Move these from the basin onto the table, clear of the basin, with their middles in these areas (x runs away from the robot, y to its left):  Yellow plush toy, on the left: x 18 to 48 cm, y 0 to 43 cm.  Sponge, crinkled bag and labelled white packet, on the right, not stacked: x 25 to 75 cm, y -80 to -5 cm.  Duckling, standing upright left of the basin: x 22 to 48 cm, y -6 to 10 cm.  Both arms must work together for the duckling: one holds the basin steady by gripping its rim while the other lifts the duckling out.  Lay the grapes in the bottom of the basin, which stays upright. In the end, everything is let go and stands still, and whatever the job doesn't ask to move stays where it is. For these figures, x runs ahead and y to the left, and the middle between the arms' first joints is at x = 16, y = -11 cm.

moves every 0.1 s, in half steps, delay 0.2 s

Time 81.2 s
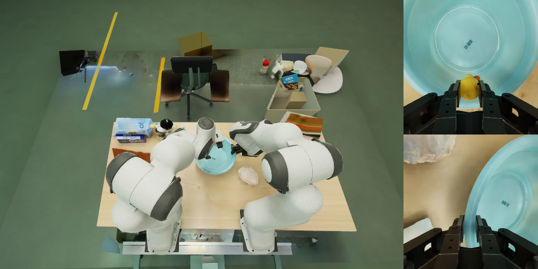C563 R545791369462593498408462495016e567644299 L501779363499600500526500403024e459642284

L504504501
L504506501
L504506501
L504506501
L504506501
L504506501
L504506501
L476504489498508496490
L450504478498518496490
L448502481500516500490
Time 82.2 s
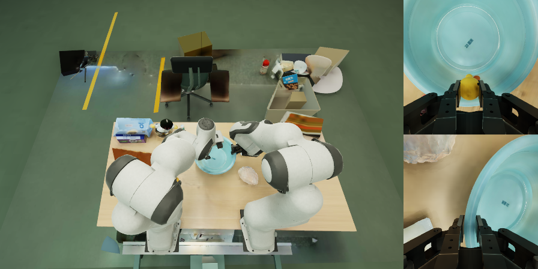C563 R545791369462593498408462494016e567644299 L501779363499600500525500403024e459642282

L428496477503518502490
L420490472508520503490
L409486467509524504490
L424484472511518505490
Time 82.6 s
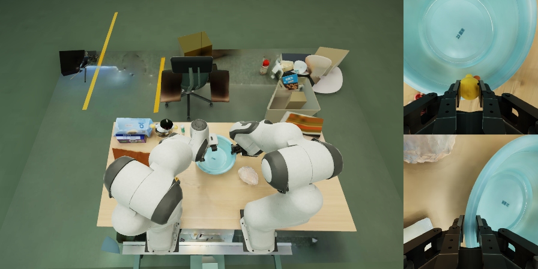C563 R545792369462593498408462494016e567644299 L495781359502600496516495401024e459642281

L424492472512524503490
L424502472511530502490
L426508473509532501490
L437534479509524501490
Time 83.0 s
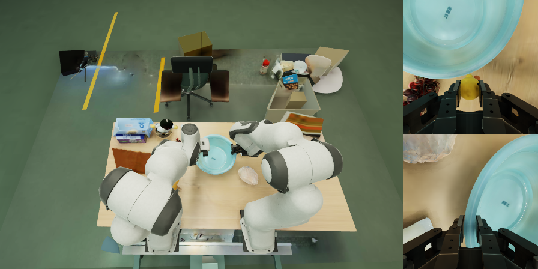C563 R545792369462593498408462494016e567644299 L484782354501600496504496400024e458641275

L454554486509514501490
L469570488507508500490
L485558494503506499490
L493562500
